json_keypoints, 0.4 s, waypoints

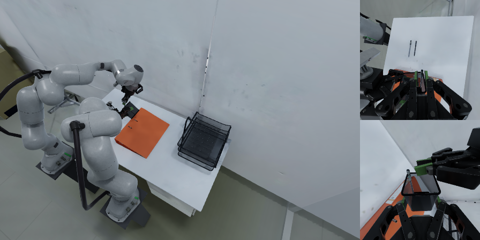R 480 6 174, 88 -9 -46, 36 -50 79, 77. L 516 74 205, -28 39 -88, 96 20 -21, 23. Camera -92 -736 1238, 52 28 -81, 48 -88 0
{"right": {"points": [373.5, 16.8, 228.7, 462.4, 30.6, 135.5, 497.1, -18.1, 212.1]}, "left": {"points": [549.3, 26.9, 310.1, 536.7, 78.0, 200.1, 495.5, 69.2, 209.1]}}

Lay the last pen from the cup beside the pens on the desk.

{"right": {"points": [373.4, 16.7, 228.5, 469.4, 20.6, 151.1, 490.0, -8.1, 196.5]}, "left": {"points": [543.2, 38.4, 279.6, 530.9, 86.9, 168.4, 489.3, 80.8, 178.7]}}
